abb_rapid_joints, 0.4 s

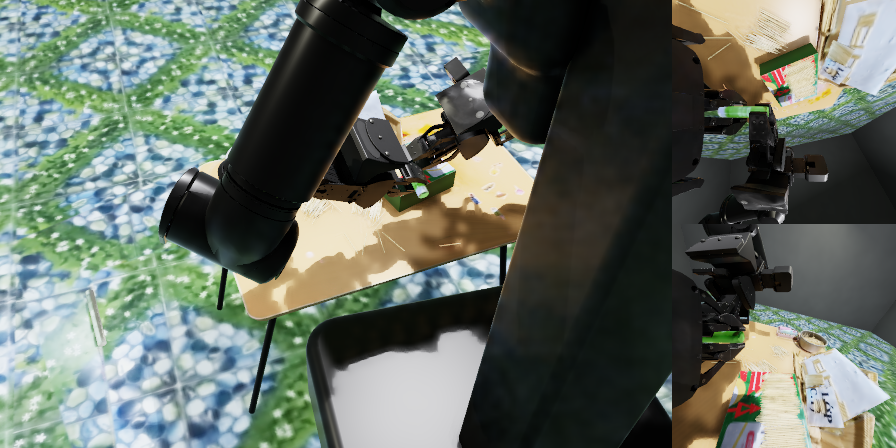R joints 7 -16 20 -97 -60 61 12, 292 27 129, 13 87 -48, 23 -50 -84, 18. L joints 11 36 -25 -102 72 51 -14, 253 38 121, 12 -87 -49, -23 -50 83, 20. Camera -457 447 835, 66 -25 -71, -36 -93 0
T_ROB_R: MoveAbsJ [7.1,-16.3,19.6,-97.0,-60.1,61.2,12.0], vmax, fine, tool0;
T_ROB_R: g_MoveTo 18.2;
T_ROB_L: MoveAbsJ [11.2,35.5,-25.0,-101.9,72.3,51.3,-13.9], vmax, fine, tool0;
T_ROB_L: g_MoveTo 20.4;

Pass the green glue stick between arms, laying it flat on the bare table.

T_ROB_R: MoveAbsJ [6.6,-17.5,19.6,-97.4,-63.6,62.0,7.7], vmax, fine, tool0;
T_ROB_R: g_MoveTo 0.0;
T_ROB_L: MoveAbsJ [13.5,39.9,-21.7,-106.2,76.3,53.4,-10.4], vmax, fine, tool0;
T_ROB_L: g_MoveTo 11.7;
